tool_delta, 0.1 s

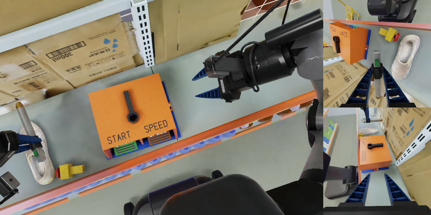R 98 654 179, -70 71 -12, -16 0 99, 42. L -350 710 35, 50 85 18, -70 52 -49, 28. Camera 846, 0 98 19, 100 0 0

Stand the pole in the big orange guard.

R500500500500500500499 L516414525525510479472
